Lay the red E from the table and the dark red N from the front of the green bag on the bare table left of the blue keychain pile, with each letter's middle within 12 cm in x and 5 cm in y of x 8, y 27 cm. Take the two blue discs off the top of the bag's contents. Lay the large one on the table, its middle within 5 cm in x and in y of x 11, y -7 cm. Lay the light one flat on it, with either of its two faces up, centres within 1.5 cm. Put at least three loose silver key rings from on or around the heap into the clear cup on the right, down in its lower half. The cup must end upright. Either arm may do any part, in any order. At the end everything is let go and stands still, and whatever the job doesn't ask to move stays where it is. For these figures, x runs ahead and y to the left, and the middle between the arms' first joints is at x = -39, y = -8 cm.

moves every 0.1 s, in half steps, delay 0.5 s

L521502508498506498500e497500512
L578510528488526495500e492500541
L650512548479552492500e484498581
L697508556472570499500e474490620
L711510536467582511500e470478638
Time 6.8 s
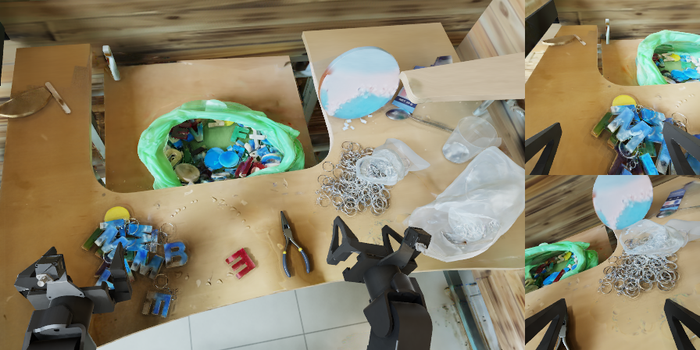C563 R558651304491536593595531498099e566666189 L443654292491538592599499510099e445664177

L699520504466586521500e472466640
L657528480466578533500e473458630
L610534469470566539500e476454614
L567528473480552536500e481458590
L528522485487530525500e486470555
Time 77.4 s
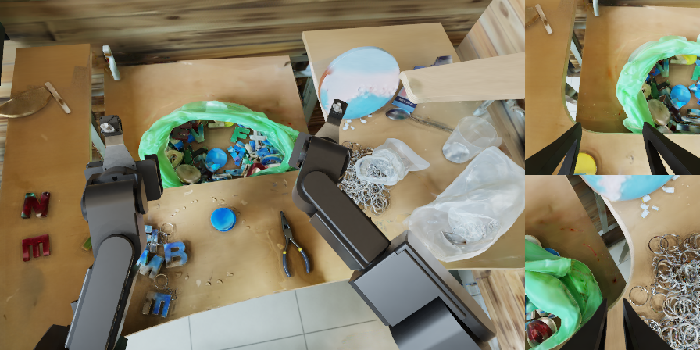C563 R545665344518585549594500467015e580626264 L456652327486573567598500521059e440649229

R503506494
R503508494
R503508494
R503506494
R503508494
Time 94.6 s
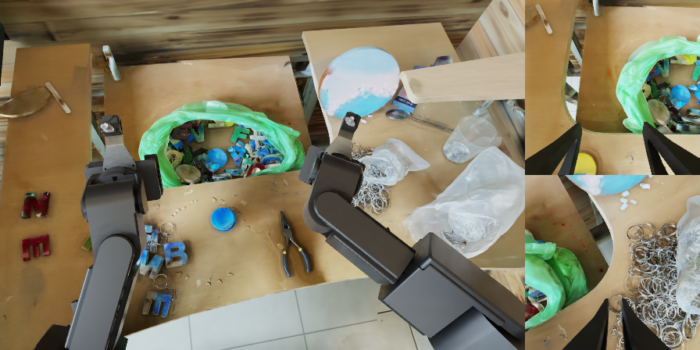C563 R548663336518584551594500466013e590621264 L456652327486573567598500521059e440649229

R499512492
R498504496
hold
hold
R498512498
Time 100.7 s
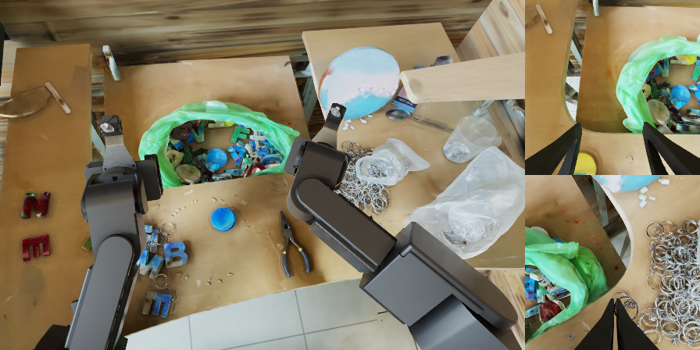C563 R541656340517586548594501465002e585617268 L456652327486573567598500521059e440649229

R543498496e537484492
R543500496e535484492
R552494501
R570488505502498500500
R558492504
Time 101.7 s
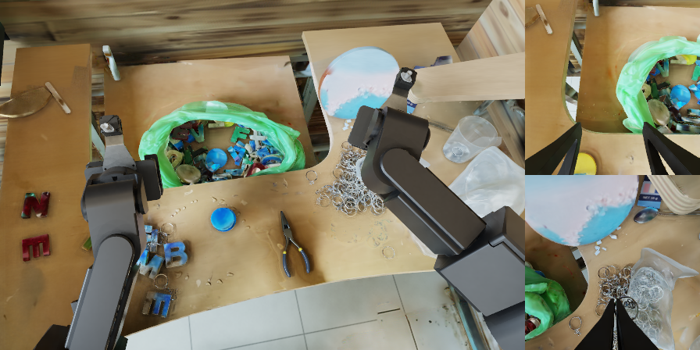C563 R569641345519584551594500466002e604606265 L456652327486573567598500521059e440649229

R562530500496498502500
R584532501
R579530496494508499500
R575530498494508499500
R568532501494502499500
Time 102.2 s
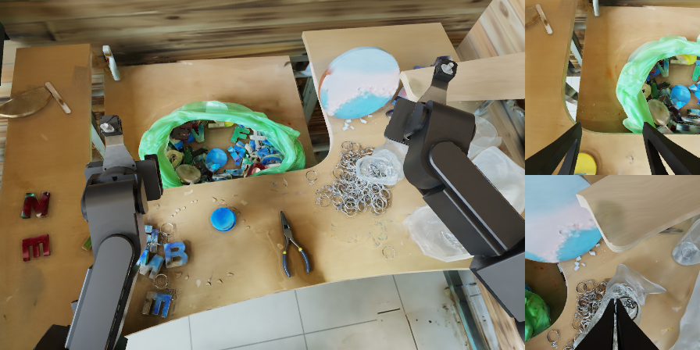C563 R580638348516582555596501471002e613603260 L456652327486573567598500521059e440649229

R586534501494504499500
R579532496494508501500
R577534494494508501500
R570534499496502502500
R589536499494504499500
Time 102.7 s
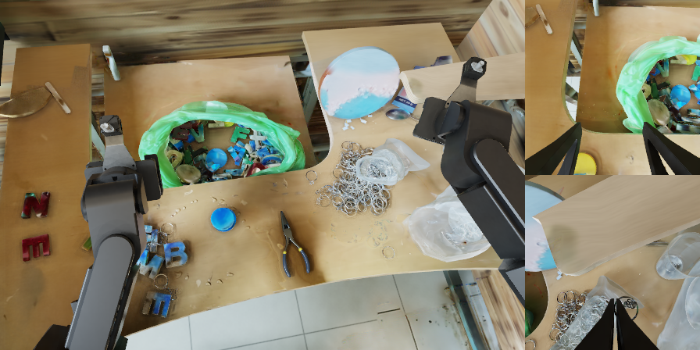C563 R593638350515581557597501474002e619602256 L456652327486573567598500521059e440649229

R577534494494508499500
R567536495494510501500
R548538499494504501500
R554540500494506501500
R551534497496506502500
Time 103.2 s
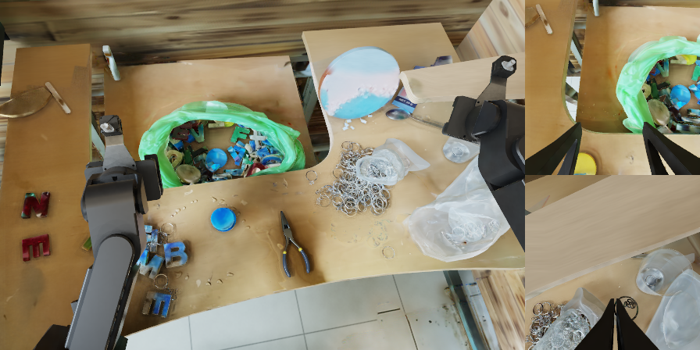C563 R609639353514580558597501476002e623601252 L456652327486573567598500521059e440649229

R547530497496506502500
R537526494494506501500
R533526493494508501500
R526524497496504502500
R524524498
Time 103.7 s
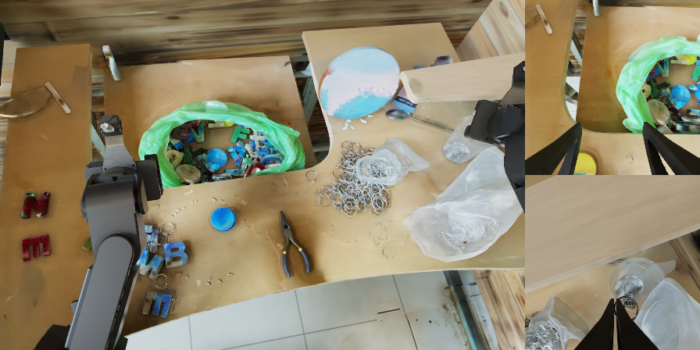C563 R619642354515580558597500475002e625600251 L456652327486573567598500521059e440649229

R526522499496506504500
R524520498498506504500
R520516500
R510514499
R506512497
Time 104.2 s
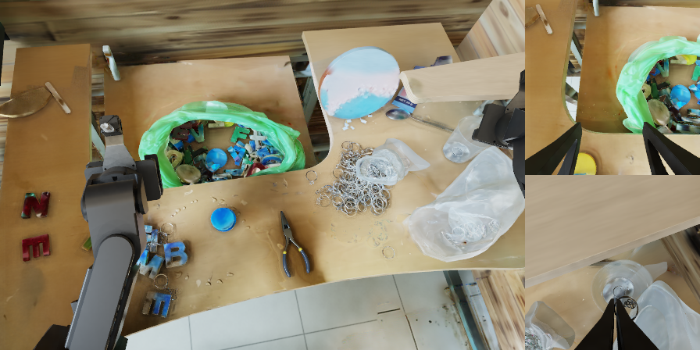C563 R624645354516581557597499475002e625600251 L456652327486573567598500521059e440649229

R506510497
R504512498
R502512498
R506508499
R502506498
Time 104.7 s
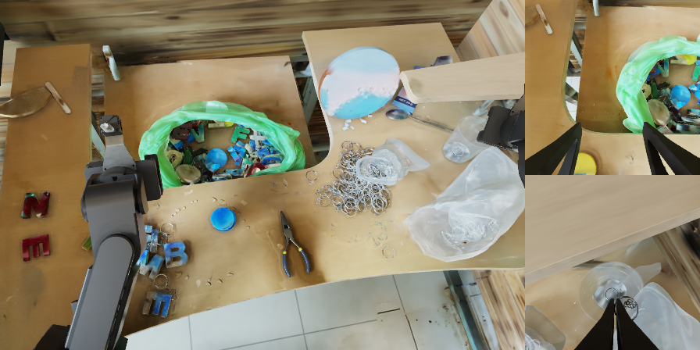C563 R627647355516581557596499473002e625600251 L456652327486573567598500521059e440649229

R500504498
R498504500
R498504500
R498504500
R498504500
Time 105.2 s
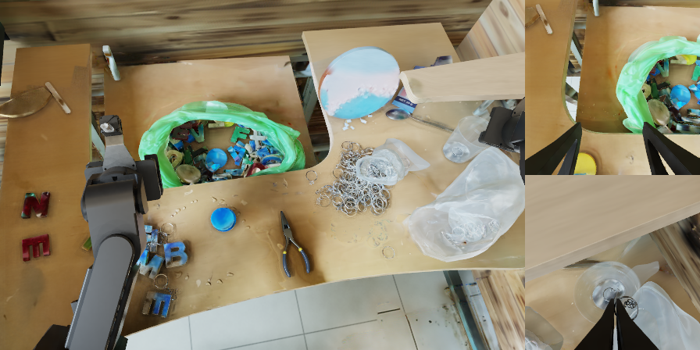C563 R629647354517581556596500472002e625600251 L456652327486573567598500521059e440649229

R498504500
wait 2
R494508497
R491514493
R490520503
R489532509
R492538515
R504536519
R514526516
R512510515
R509498513
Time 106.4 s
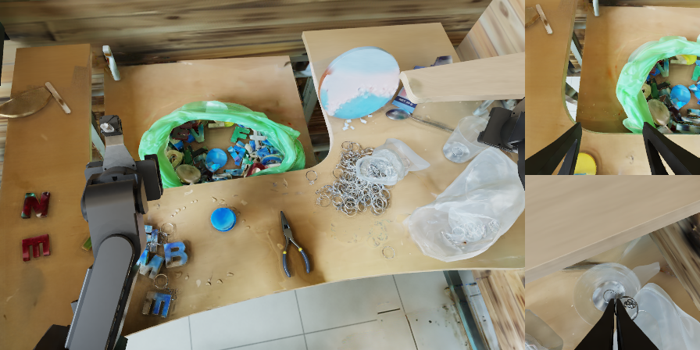C563 R627649356516581557596501472002e624601252 L456652327486573567598500521059e440649229

R505500511
R505498507500500496514
R504494504500500496512
R504490504500498496508
R504490504
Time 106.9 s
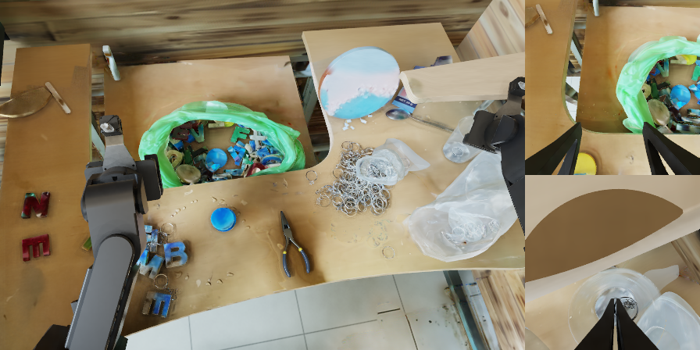C563 R627657359515582556596502471002e619602256 L456652327486573567598500521059e440649229

R504490504
R504492502
R501484494
R500474484
R491458473
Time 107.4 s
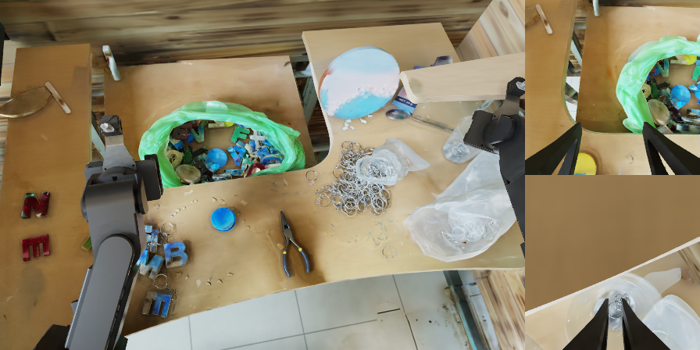C563 R627658359515582556596502472012e618602257 L456652327486573567598500521059e440649229

R494450461
R475456453
R450454457
R418462474500490502528
R409476483498488502528
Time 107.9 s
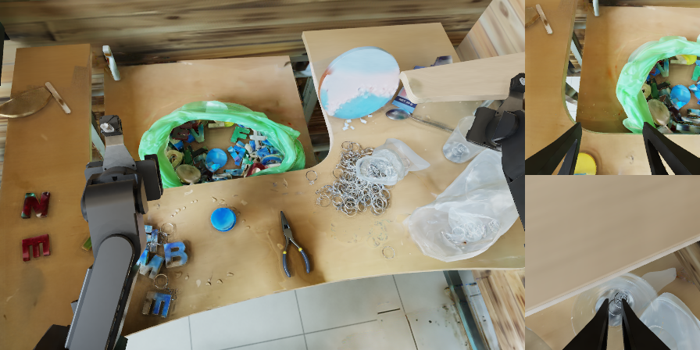C563 R627652358517581556596501471012e621601255 L456652327486573567598500521059e440649229

R413486483496488500516
R439494488498490500500e492518501
R428500493496488502500e485520509
R419512488491490505500
R409510487492488503500
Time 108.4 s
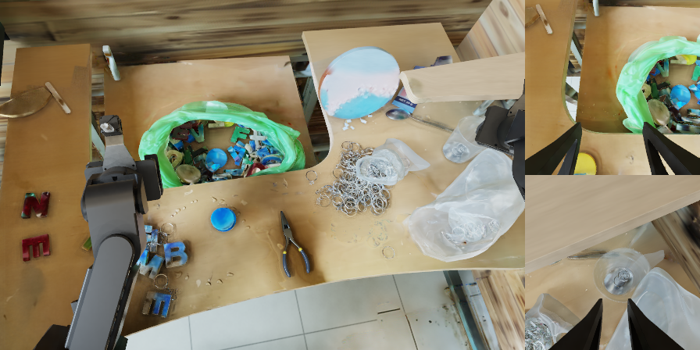C563 R619641349517583554595500470038e627600249 L456652327486573567598500521059e440649229

R429506491494488501500
R430502493496488502500
R429500489494492501500
R408496491494488501500
R422490496496486502500
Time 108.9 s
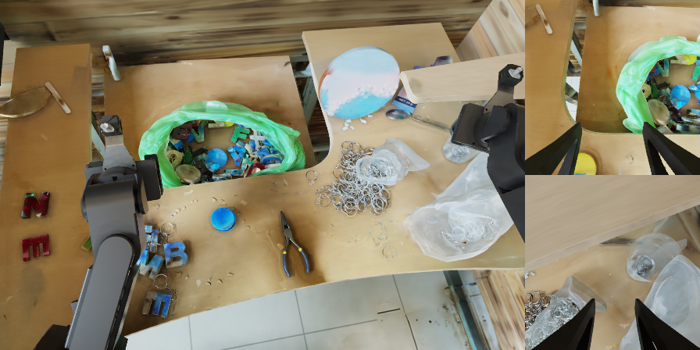C563 R604641347513586549597500474040e624602251 L456652327486573567598500521059e440649229

R428490495496488502500
R431492491494492501500
R414494491494488503500
R424494494498488502500e477482524
R432496495498490502500e477478524
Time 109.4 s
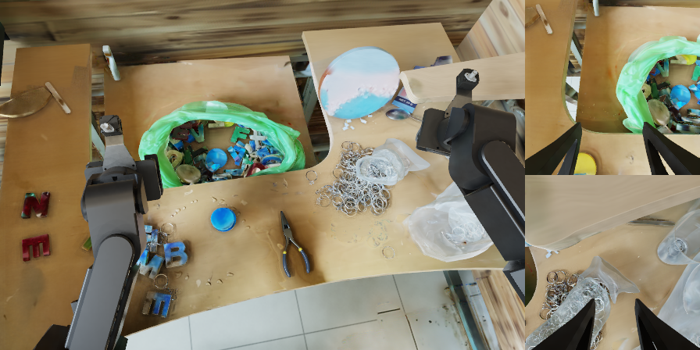C563 R588643344509590543598499481040e618603256 L456652327486573567598500521059e440649229

R430496493496490500500
R418502492496492502500
R429502491496490502500
R436506493498492502500e469488523
R436510495498496500500e465486525
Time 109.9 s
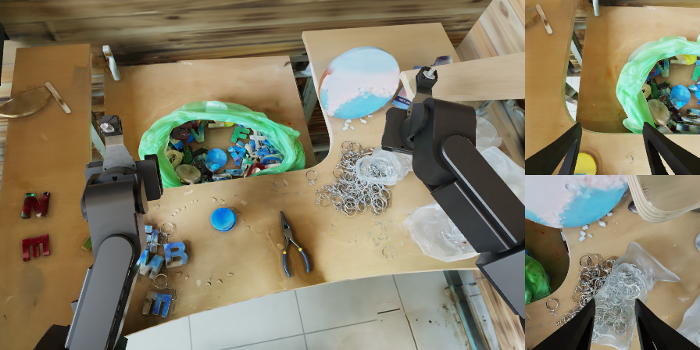C563 R574644343507592538599499485040e611602262 L456652327486573567598500521059e440649229

R430512497498494498500
R434512495498494502500
R446522494
R450530495498498498500e462500516
R448538493e458500518
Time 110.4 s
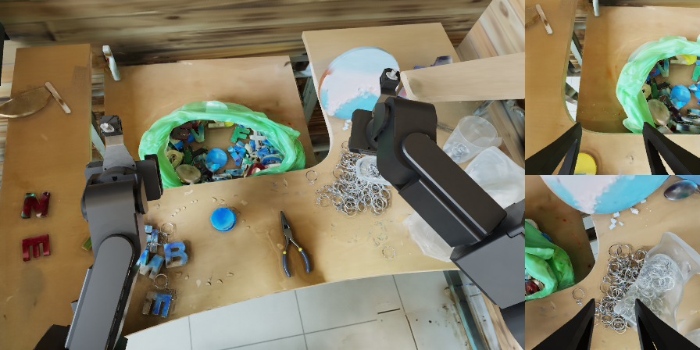C563 R559646341504594534599500488040e603601267 L456652327486573567598500521059e440649229

R461544490496496498500
R485544492
R505552488
R508560483494502501500
R506550483494502501500
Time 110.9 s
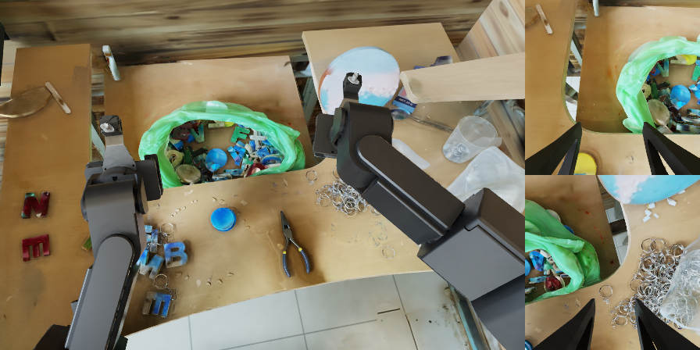C563 R543652340503594533600500491040e595602271 L456652327486573567598500521059e440649229

R507538487
R505530490
R503534486
R502536484
R501534486
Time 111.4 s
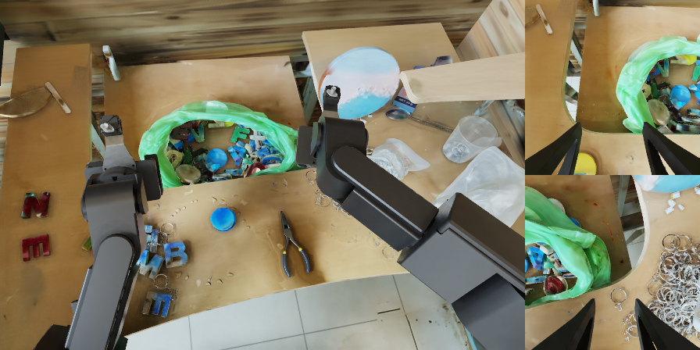C563 R541659339503594534600499492040e591605272 L456652327486573567598500521059e440649229

R501532486
R499530486
R497526488
R497520490
R497516490
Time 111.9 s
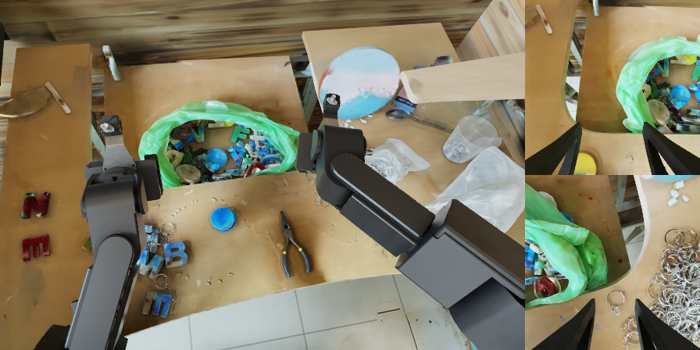C563 R542662339503594534600499492040e591607271 L456652327486573567598500521059e440649229

R499516490
R499516490
R499514492
R499508494
R498502498
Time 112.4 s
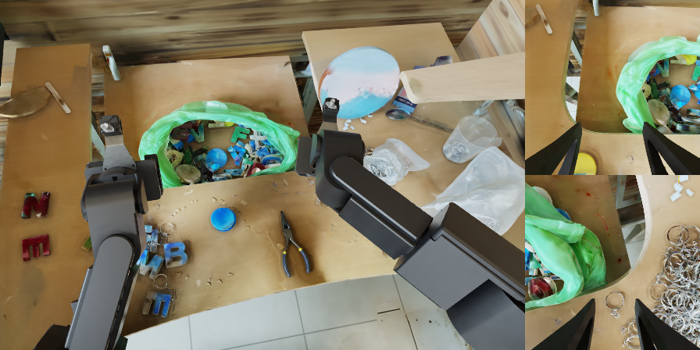C563 R542664339504594534600499492040e591609270 L456652327486573567598500521059e440649229

hold
hold
R498512498
R498520498
R500520496
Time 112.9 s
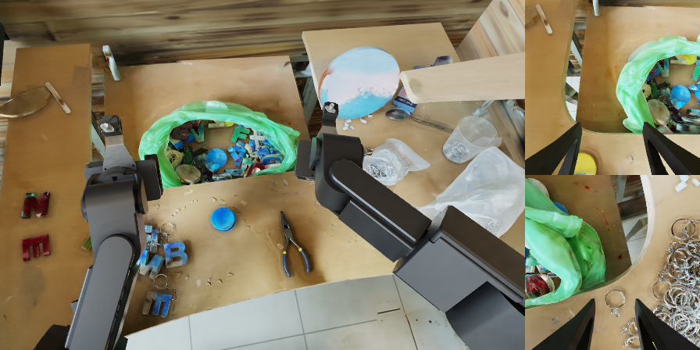C563 R542666337503594533600500491040e591610270 L456652327486573567598500521059e440649229

R502516498
R504512502
R502514500
R502514498
R502514498
R502514500
R502510500
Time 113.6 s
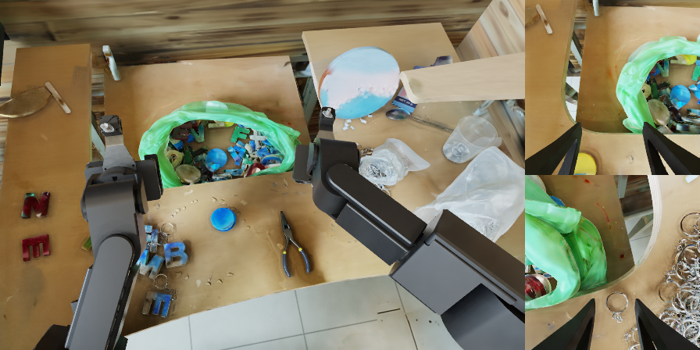C563 R541669337503594533600500492040e590612269 L456652327486573567598500521059e440649229

R502508498
R502508498
R502508498
R502508498
R502508496
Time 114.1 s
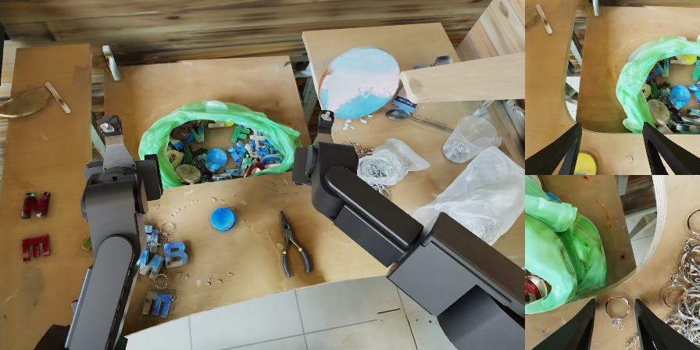C563 R541672337502594533600500492040e590613269 L456652327486573567598500521059e440649229

R502508496
R502508496
R502508498498500498495
R502508498498500498495
R502506498498500500492
R500504498500500500492
R500504498500498500492
R496504496498498500492
R496504496500498500492
R494504497500498500492
R492504495498498500492
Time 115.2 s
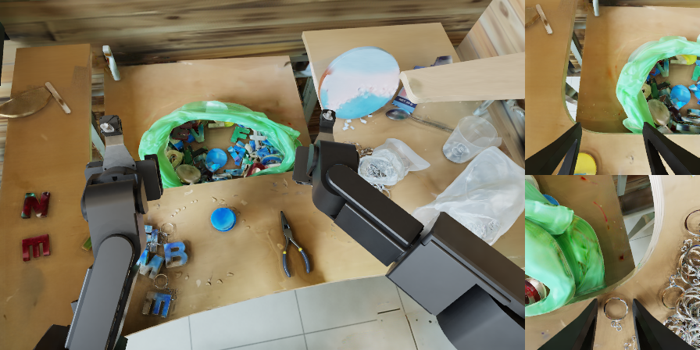C563 R542672338503594533600501490030e590613269 L456652327486573567598500521059e440649229

R492504495500498500495
R492504497500498500495
R492494497498498500506
R492482497
R490460503
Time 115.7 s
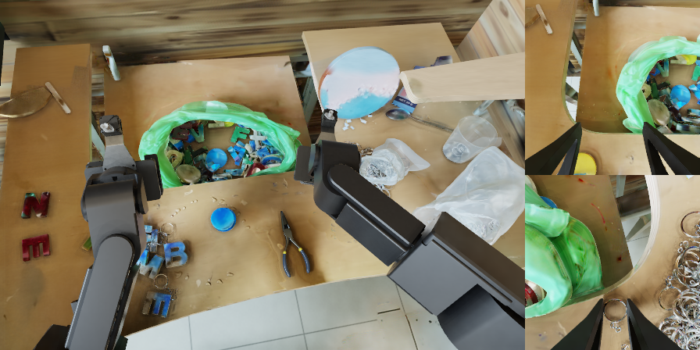C563 R543672338503594533599501490023e590613269 L456652327486573567598500521059e440649229

R489438509
R491434513506496501500
R492428521510496501500
R494446517508498501500
R497464512508498501500
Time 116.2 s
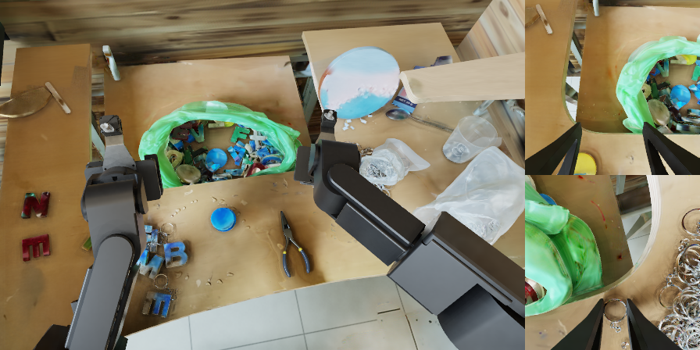C563 R542671337503595530599500490023e590612269 L456652327486573567598500521059e440649229

R499470510506498501500
R499472508506498501500
R501472510506498501500
R499472510506498501500
R503474510
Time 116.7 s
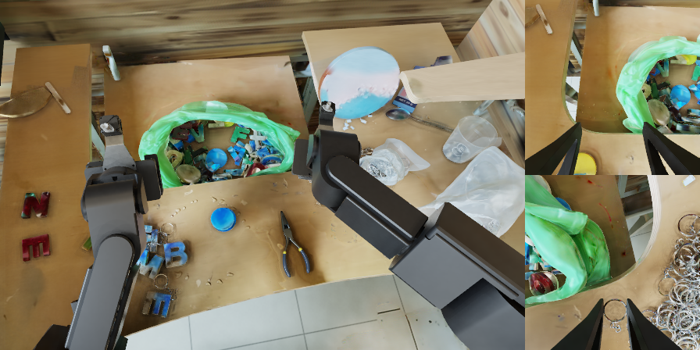C563 R540666337502596529600500491023e590609271 L456652327486573567598500521059e440649229

R505482509
R504494502
hold
hold
hold
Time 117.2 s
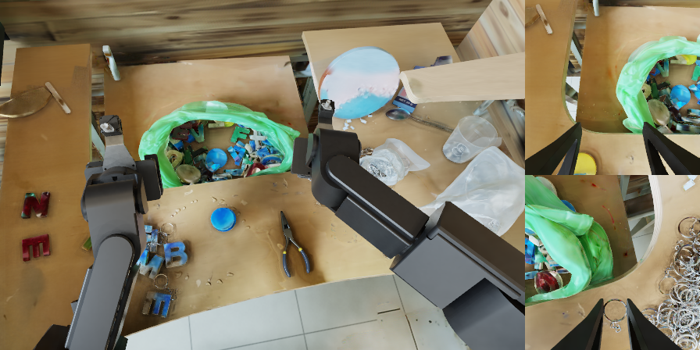C563 R540663338502595531600501492023e590608271 L456652327486573567598500521059e440649229

hold
R499480506
R499462512
R514432524
R529418527
R556438522506504499500
R569464513506504499500
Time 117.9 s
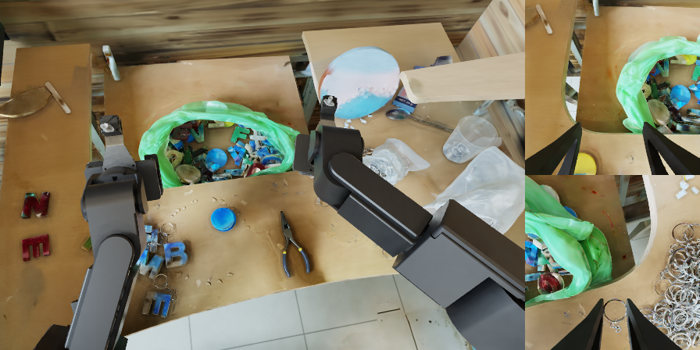C563 R540662338502595531600501492023e591606271 L456652327486573567598500521059e440649229

R570484501e552476483
R570488503502504500500e550476481
R573480510506504497500
R568482505504502500500
R544490503
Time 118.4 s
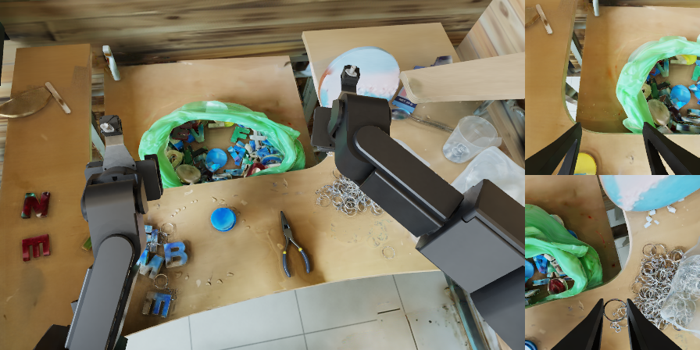C563 R549646343504594534600500491023e597597272 L456652327486573567598500521059e440649229

R548496505504504502500
R553498509506504503500
R574502508504506500500
R558506502502506500500
R556512502502508502500
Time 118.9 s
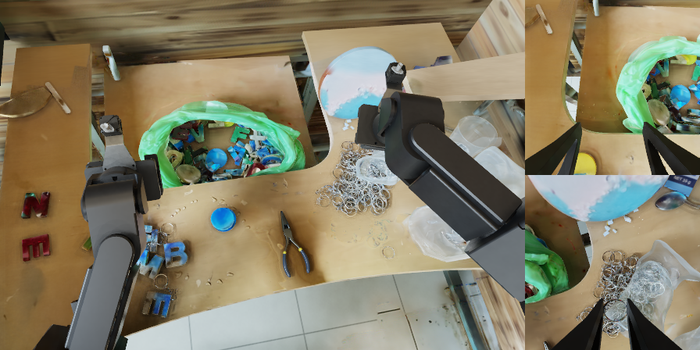C563 R567644343506593536599498488023e608593267 L456652327486573567598500521059e440649229

R562518504502506502500
R582524504502510500500
R572524501500512500500
R568524501498510500500
R568522505500508500500
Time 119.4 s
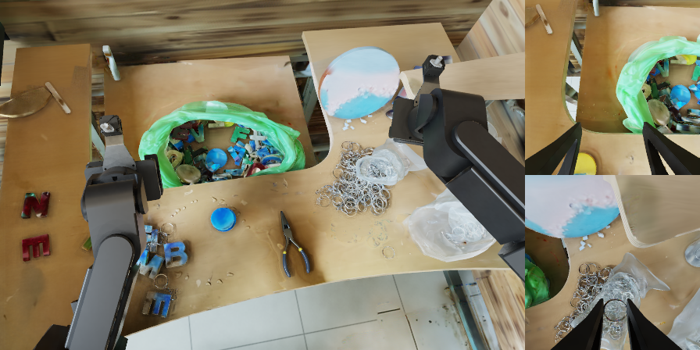C563 R578639347506590543599500488023e616592262 L456652327486573567598500521059e440649229

R588522505502512500500
R576524500500512500500
R572526499498510502500
R570526503502508502500
R588526503502512500500
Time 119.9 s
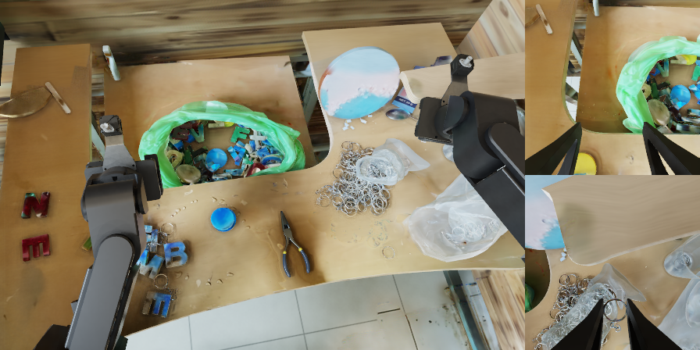C563 R591639349507588548599499486023e621591258 L456652327486573567598500521059e440649229

R575526496498512500500
R564530499496510502500
R548534503498504502500
R554536502498508502500e498520496
R548534499496508502500e498520498
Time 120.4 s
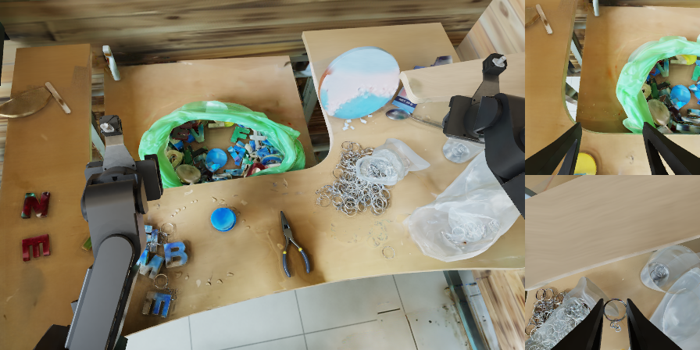C563 R609640352510585552598500481023e624591254 L456652327486573567598500521059e440649229

R540534498496508502500
R530528497496506502500
R522528496496506502500
R520528498
R518528500
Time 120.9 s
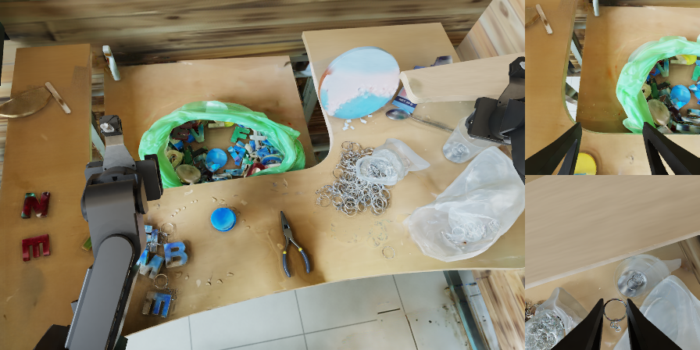C563 R618642353511584553598500479023e626591253 L456652327486573567598500521059e440649229

R518528500
R514526499
R512524499
R506520499
R500518500
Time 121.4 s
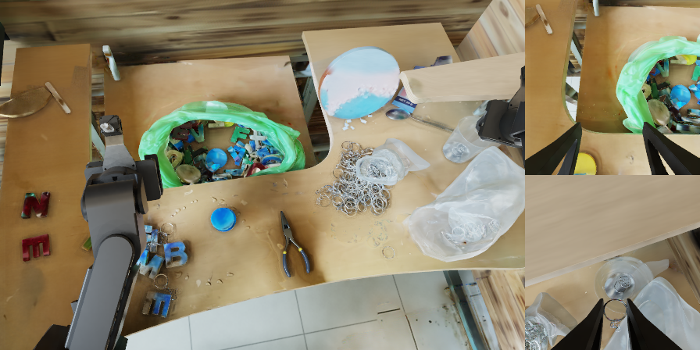C563 R624644354512585552597500478023e626592253 L456652327486573567598500521059e440649229

R498518500
R498518500
R500516498
R500514498
R500512496
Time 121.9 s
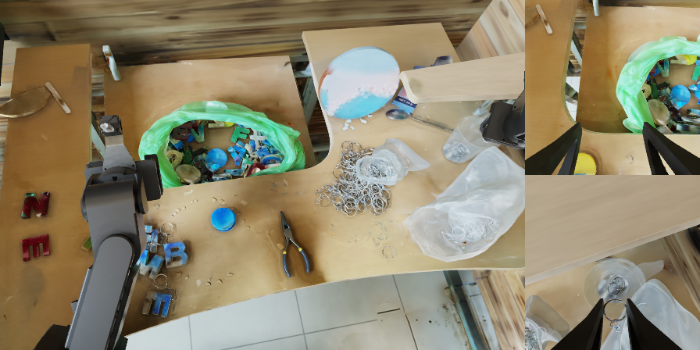C563 R626645354513585552597499477023e626592253 L456652327486573567598500521059e440649229

R500510496
R500506498
hold
hold
hold
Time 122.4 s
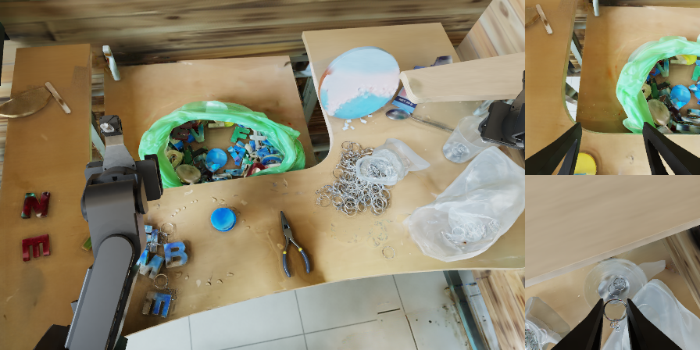C563 R626646354513585551597500476023e625593253 L456652327486573567598500521059e440649229

hold
R499508506
R501518510
R505526515
R510530517
R515526514
R515516512
R513506509
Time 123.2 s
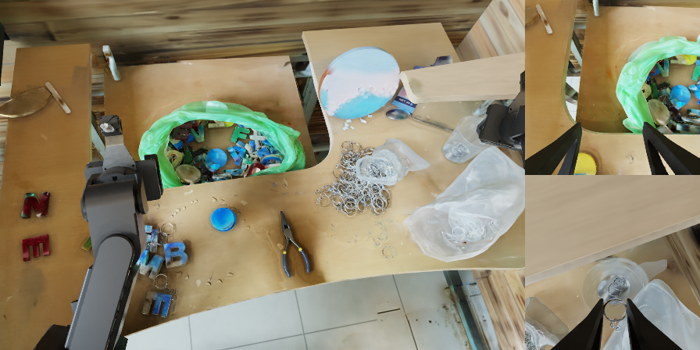C563 R625649355512585551597500477023e624594254 L456652327486573567598500521059e440649229

R509502507
R505494507502500498514
R503490506502500498507
R504490504
R504490504
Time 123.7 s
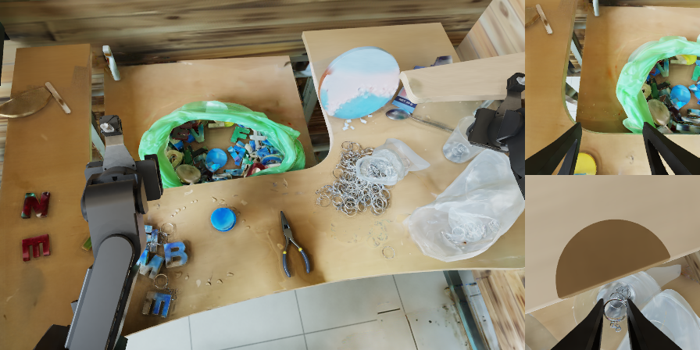C563 R627657358511586550597501476023e619596258 L456652327486573567598500521059e440649229

R504488504
R501488506
R501488506
R498478500
R495470491
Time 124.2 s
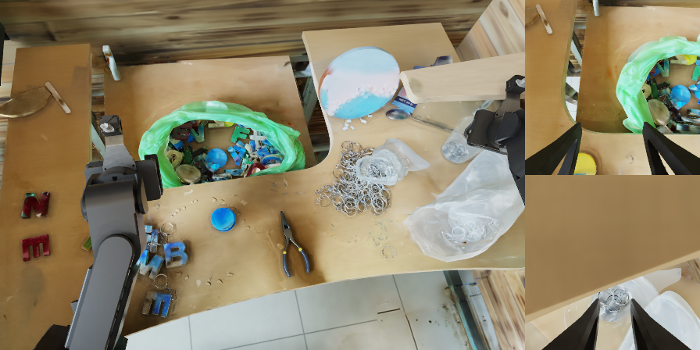C563 R627657358511586550597501476030e619596259 L456652327486573567598500521059e440649229

R482454484
R483442474
R457440469502494500500
R427440470504494500500
R409452470506490501500
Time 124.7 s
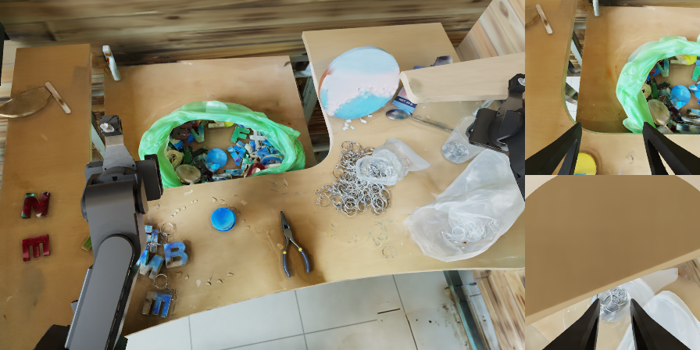C563 R626655358512586550597501475030e620595258 L456652327486573567598500521059e440649229

R417470469504490498500
R443488466502492498500e512518483
R461494468e510518483
R473498473
R476494479502498498500
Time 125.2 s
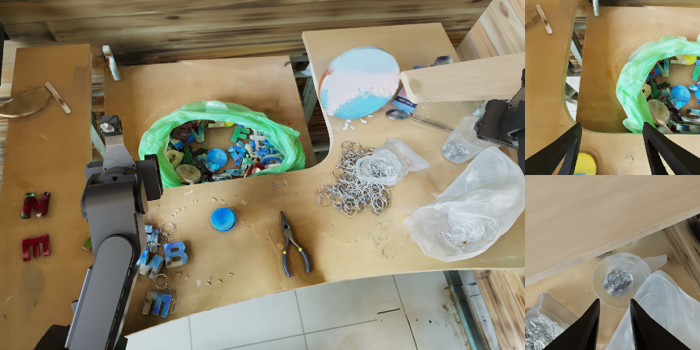C563 R617641352513585551596501473030e626593252 L456652327486573567598500521059e440649229

R482494480
R482500480
R488504481
R490504481
R488504481
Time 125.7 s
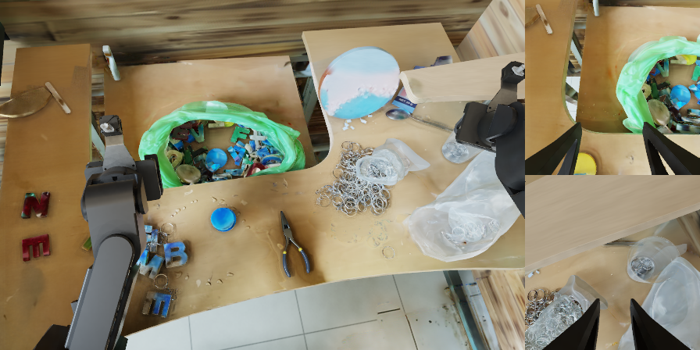C563 R607637347514584553597500474030e627594251 L455652327486573567598500521059e440649229

R488502481
R492504483
R497506488
R501508488
R503508488
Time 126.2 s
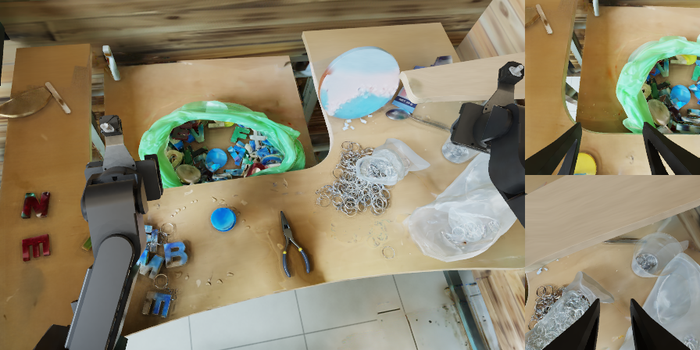C563 R604635345513584553597501475030e627594250 L455652327486573567598500521059e440649229

R503508488
R501510488
R501506492
hold
hold
hold
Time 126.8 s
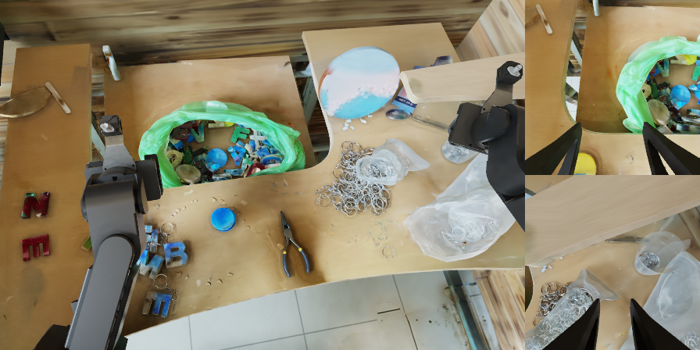C563 R602635344513584553597501475030e628594250 L455652327486573567598500521059e440649229

hold
hold
hold
hold
hold
